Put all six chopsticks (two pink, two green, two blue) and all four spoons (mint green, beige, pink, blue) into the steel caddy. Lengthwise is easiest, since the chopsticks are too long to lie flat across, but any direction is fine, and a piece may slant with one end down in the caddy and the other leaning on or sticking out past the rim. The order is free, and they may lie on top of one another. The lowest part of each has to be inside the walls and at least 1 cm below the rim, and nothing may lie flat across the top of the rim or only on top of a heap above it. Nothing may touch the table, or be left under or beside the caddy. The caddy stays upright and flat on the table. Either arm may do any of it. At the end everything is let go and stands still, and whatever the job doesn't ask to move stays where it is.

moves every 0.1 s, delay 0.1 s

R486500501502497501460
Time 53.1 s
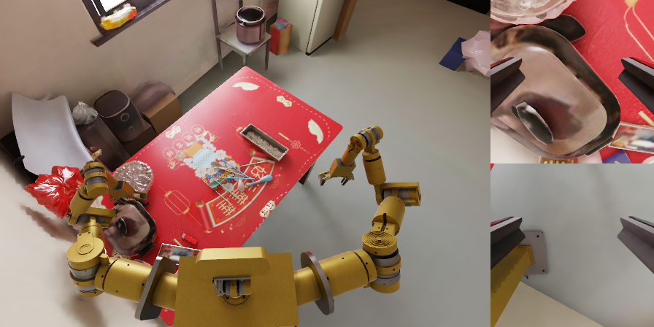C562 R599806378501600498600499500091e634753343 L361801354500600503600500502091e325756325

R472500500503494502460
R454499502506491503460
R441499503508489503461e481499509
R436499502508487504477e480497510
R438499502508487503491
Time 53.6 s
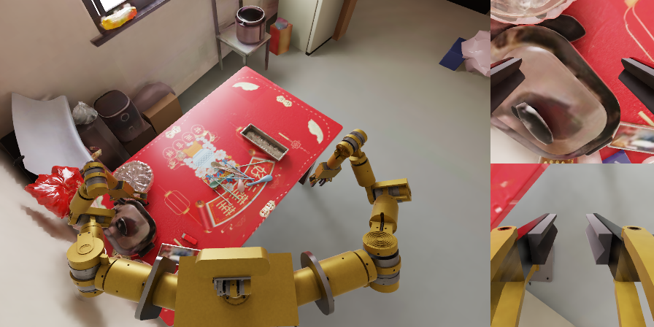C562 R578806380495600508599504512026e625755345 L361801354500600503600500502091e325756325

R435498505509488504500
R433498505509487504500e469501508
R434499503508487504500e470499507
R436499503508487504500
R437499499508487504500
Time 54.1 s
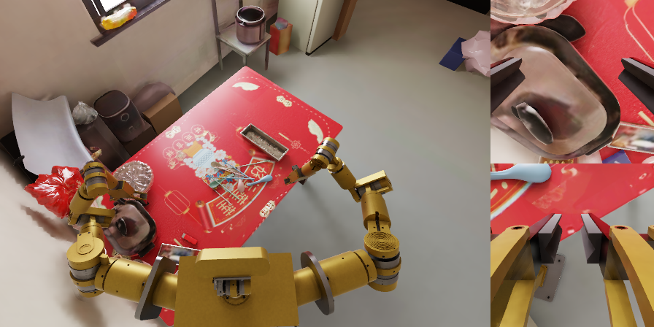C562 R544805383484596523594508534021e609757349 L361801354500600503600500502091e325756325

R438499495508487503500
R437500497508488503500
R436500499508488504500
R435499500509487504500
R436500499508488503500
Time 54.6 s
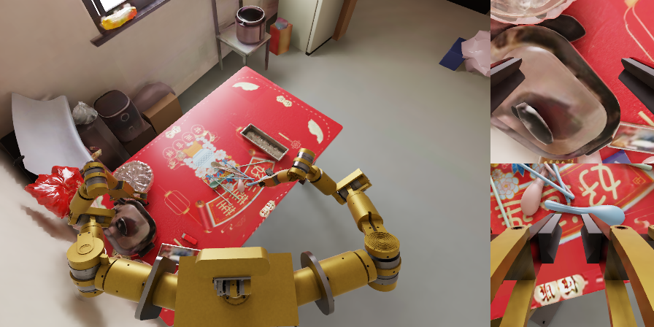C562 R510804384470589534584507554021e592760347 L361801354500600503600500502091e325756325

R436500499508488503500
R436499499508487504500e473500495
R437500499508488504500
R439501500508489503500
R451508498506491502500
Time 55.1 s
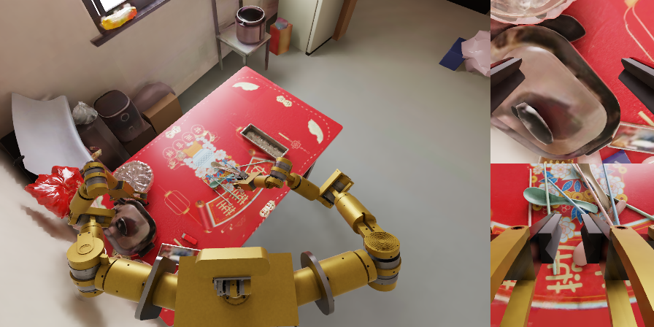C562 R476804385455580540570503571021e578761344 L361801354500600503600500502091e325756325

R465517497504493501500
R484519497502496500500
R498518495
R501510497
R501504498
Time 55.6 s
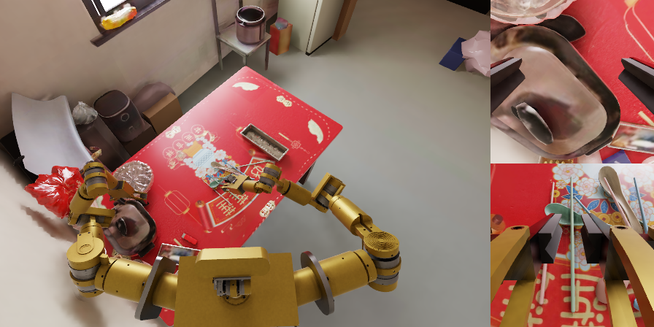C562 R463809385450576541564500577021e573764340 L361801354500600503600500502091e325756325

R501502498
R501502498
hold
R501501499
hold
R500514501
R499528502500498500500
R500534500
R502534500
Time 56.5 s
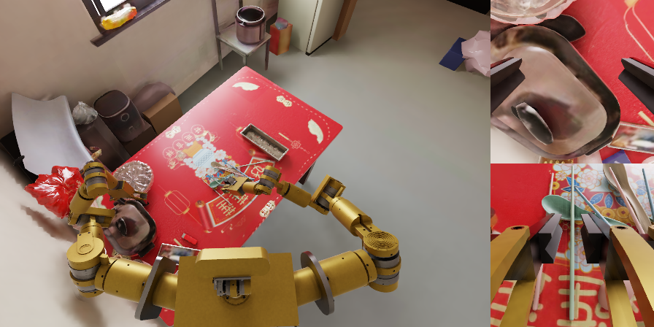C562 R462816386449576541563500578021e574766339 L361801354500600503600500502091e325756325

R502524498
R502515498
R500507499
R501502500
hold
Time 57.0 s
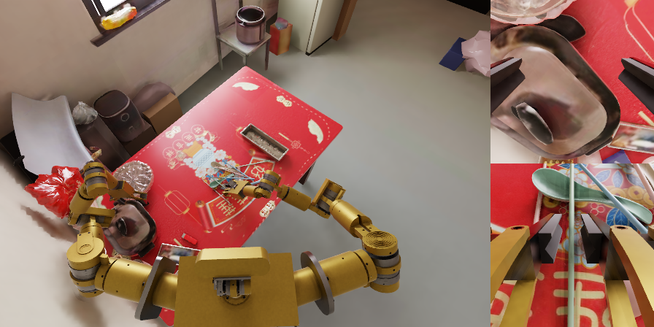C562 R463825385450577540563500578021e575770336 L361801354500600503600500502091e325756325

hold
hold
R500500500500500500479
R500500500500500500479
R500501500500500500489
hold
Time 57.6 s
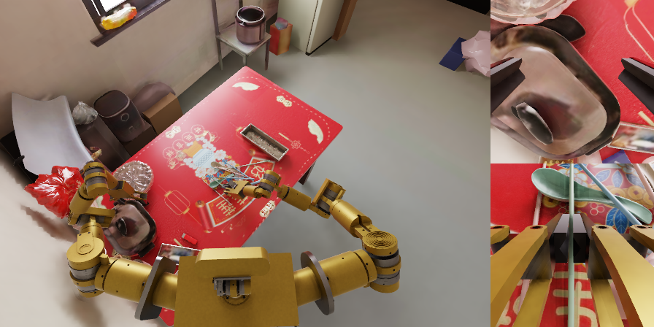C562 R463825385450577540563500578004e576770336 L361801354500600503600500502091e325756325

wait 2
R500486500
R500472500
R510462513
R519458526500500500497
R532473540499501500497
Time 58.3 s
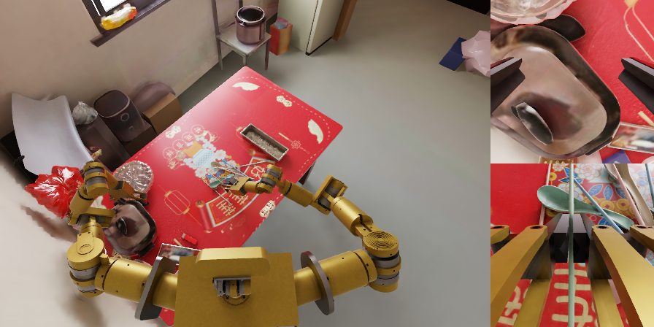C562 R466815387450578539562501578004e577766340 L361801354500600503600500502091e325756325

R539489547500502499497
R544497550499503498497
R543497549
R543497550
R544498549499502499497
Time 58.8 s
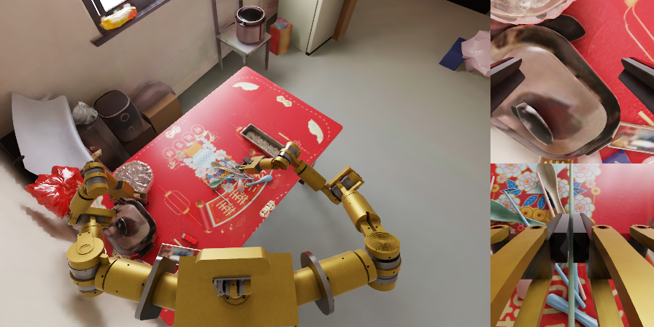C562 R485810411452579538563501578004e588758348 L361801354500600503600500502091e325756325

R545498548498502498497
R543497548499502498497
R543497548499503499497
R543497547498502499497
R540499545
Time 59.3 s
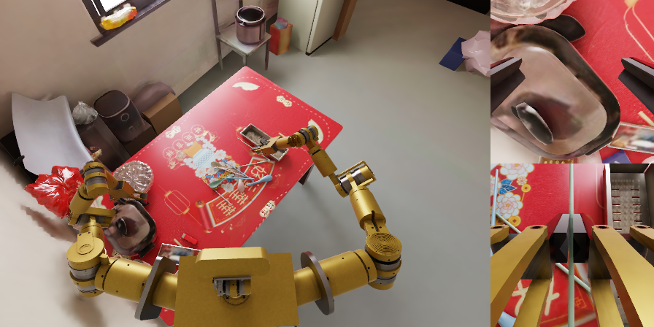C562 R507809436455581537564500577004e594750353 L361801354500600503600500502091e325756325

R537501542498502499497
R523510525
R506513510
R500510502
R499504499e500506498
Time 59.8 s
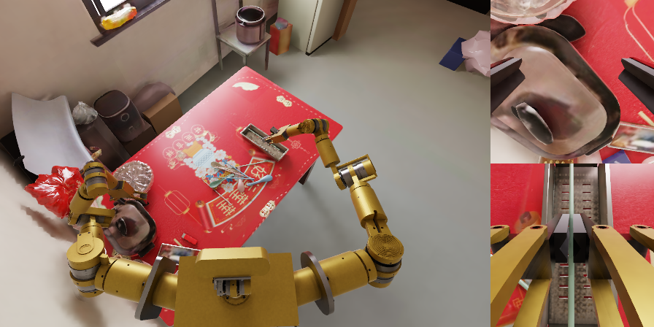C562 R519813452457582537565500576004e591741356 L361801354500600503600500502091e325756325

hold
hold
hold
hold
R500510498
R500519496500501500497
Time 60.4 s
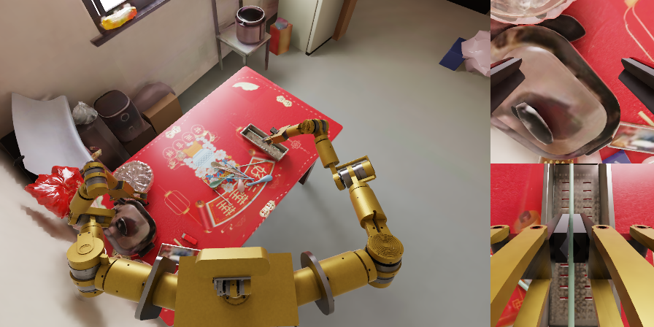C562 R519814452457582537565500576004e590742356 L361801354500600503600500502091e325756325

R501525495
R500526497
R500519498
R500513498
R500507499500500499514
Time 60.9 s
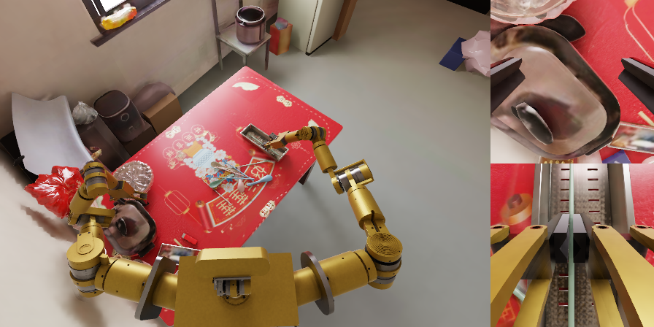C562 R519824451457582537566500575004e590747354 L361801354500600503600500502091e325756325

R500502499500500499513
R499500500500500500510
hold
hold
hold
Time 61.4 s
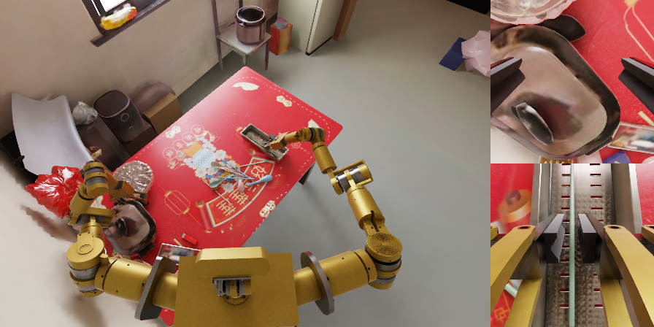C562 R519825450457583537566500576015e590747354 L361801354500600503600500502091e325756325

hold
R500493500
R500486500
R500476501
R501469501
R491466491501496501507
R481466480501491501507
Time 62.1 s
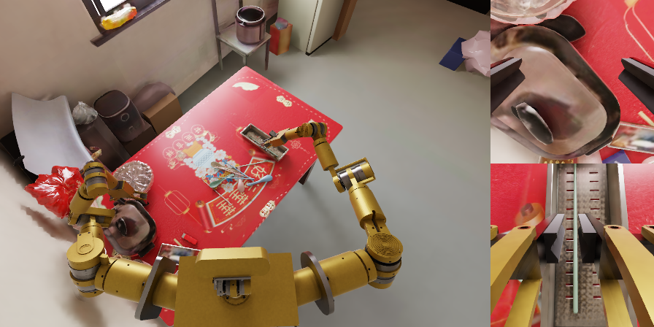C562 R517815448457583536565501576016e591745355 L361801354500600503600500502091e325756325

R471482467501487502505
R462495458502484503500
R460503453501482502500
R460503453501482502500
R458501453501483502500
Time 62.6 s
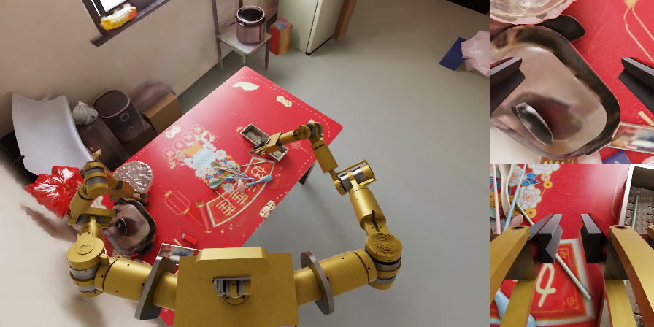C562 R500807429445580525541501591020e592749353 L361801354500600503600500502091e325756325

R459502452500483502500
R458502452500482503500
R459502453501483503500
R467509463501487502500
R476516472500490501500
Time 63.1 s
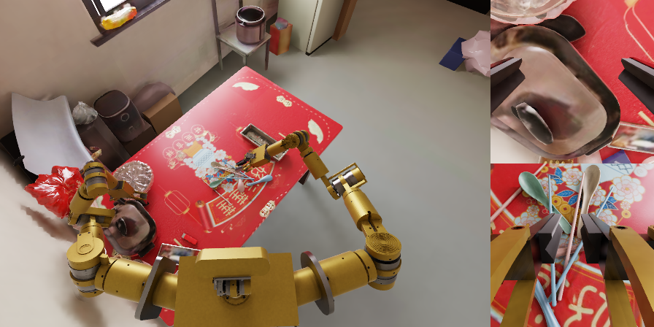C562 R480808404436577507511500599020e586753351 L361801354500600503600500502091e325756325

R488517485499495500500
R496515496
R500508499e498507496
R500503499e499506497
hold
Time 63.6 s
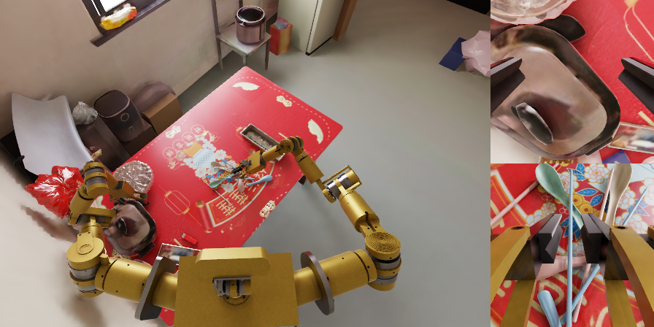C562 R476815398436577502504500600020e582756348 L361801354500600503600500502091e325756325

hold
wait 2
R504507499500501501500
R508514498
R507518499
R503516500
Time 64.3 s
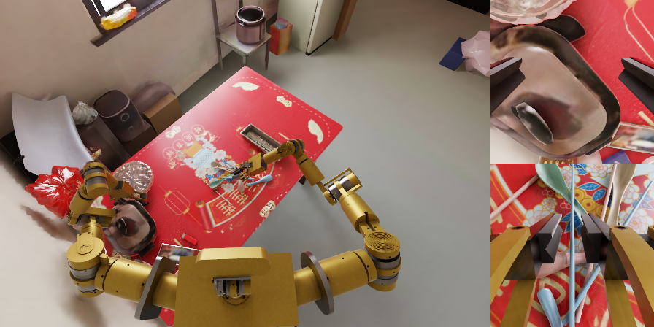C562 R477818398435576503504500600020e584759347 L361801354500600503600500502091e325756325

R501511499
R500508499
R500504500
hold
hold
